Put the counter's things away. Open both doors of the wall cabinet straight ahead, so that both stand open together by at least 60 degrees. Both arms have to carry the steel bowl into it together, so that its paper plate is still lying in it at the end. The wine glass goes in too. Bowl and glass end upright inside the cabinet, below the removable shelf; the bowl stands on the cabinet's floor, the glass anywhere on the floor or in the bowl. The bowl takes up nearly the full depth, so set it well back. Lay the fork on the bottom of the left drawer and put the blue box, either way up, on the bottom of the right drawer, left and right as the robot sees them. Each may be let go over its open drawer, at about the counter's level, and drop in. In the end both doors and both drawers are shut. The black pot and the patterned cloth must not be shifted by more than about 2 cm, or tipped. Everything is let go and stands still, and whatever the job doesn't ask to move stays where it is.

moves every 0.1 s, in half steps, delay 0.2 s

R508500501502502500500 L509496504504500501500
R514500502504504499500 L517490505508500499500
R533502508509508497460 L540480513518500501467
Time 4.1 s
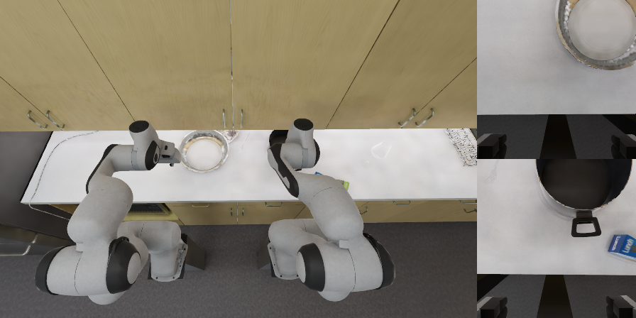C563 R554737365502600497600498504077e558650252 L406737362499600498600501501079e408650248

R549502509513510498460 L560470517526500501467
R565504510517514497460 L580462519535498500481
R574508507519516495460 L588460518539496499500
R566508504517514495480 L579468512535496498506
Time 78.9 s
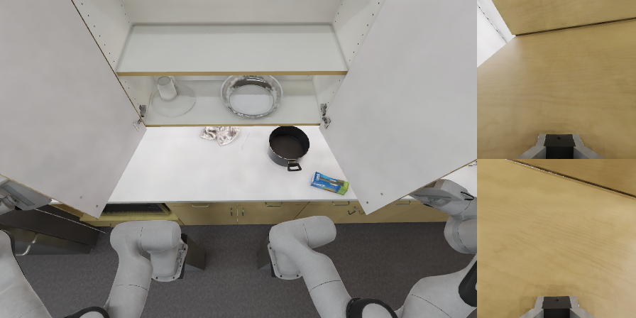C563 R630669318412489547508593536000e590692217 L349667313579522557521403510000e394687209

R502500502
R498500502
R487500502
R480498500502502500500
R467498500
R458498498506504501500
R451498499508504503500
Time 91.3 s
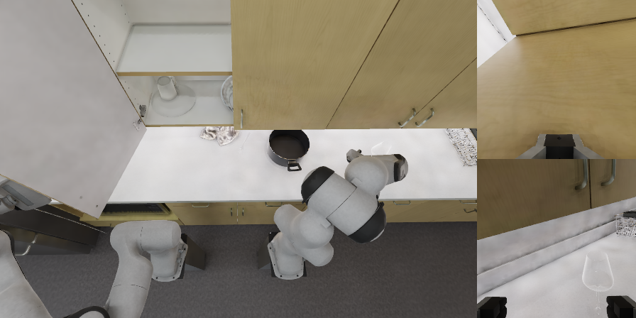C563 R652738378542536583586514451078e563644289 L349667313579523557521403510000e394686210

R580530508502502488500
R583534513502502488500
R586536518502502488500
R589536522502502488500
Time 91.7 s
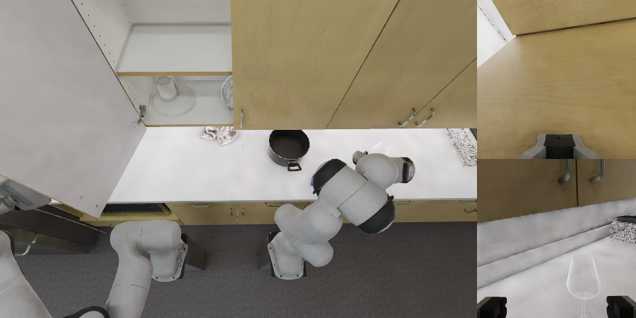C563 R662742379545535582586509450078e571645295 L349667313579523557521403510000e394686210

R578530520502502488500
R569528521502502490500
R562524519504500491500
R554518518503500492500
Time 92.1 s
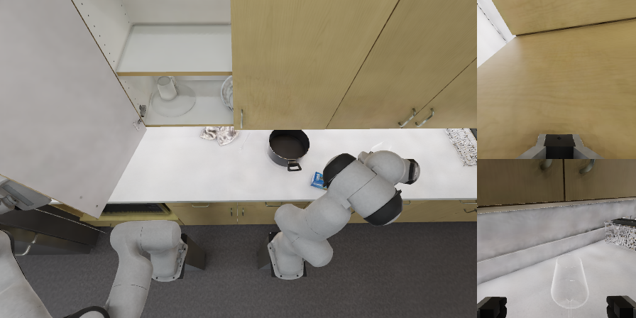C563 R673748381547533582586504448078e580649302 L349667313579523557521403510000e394686210

R548516515503500492500
R543512512503500494500
R535508508503500494500
R531504508503500494500
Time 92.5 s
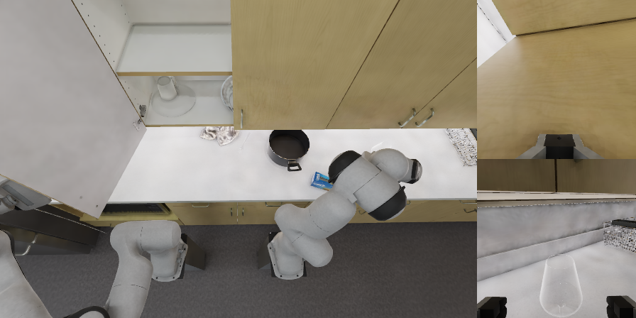C563 R679751384548532581586502448078e586652306 L349667313579523557521403510000e394686210

R529502507503500494500
R527502507505500495500
R527504507505500495500
R524502504505500495500
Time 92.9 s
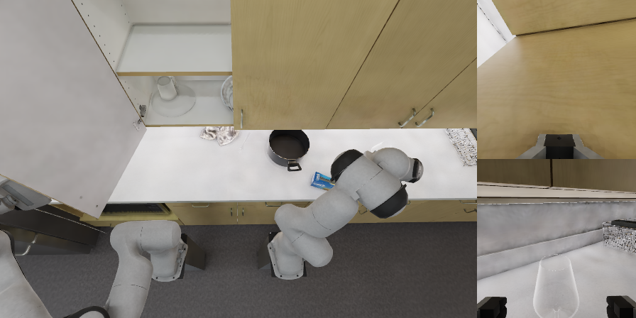C563 R682753386549532581586501448078e589654308 L349667313579523557521403510000e394686210

R520500502
R516498499
R513496498
R511494496
